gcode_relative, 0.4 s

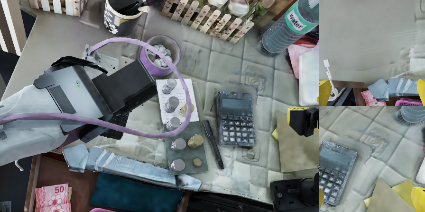R 190 -347 147, 60 19 -78, 30 -96 0, 93. L 191 153 143, 36 -6 -93, -28 -96 -4, 93. Camera 4 192 722, 30 -29 -91, -9 -96 27

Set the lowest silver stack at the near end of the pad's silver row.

T1 G91 G1 X0.0 Y0.0 Z0.0 A0.0 B0.0 C0.0 S94.4
T2 G91 G1 X-0.2 Y0.2 Z0.0 A0.0 B-0.1 C-0.2 S94.4
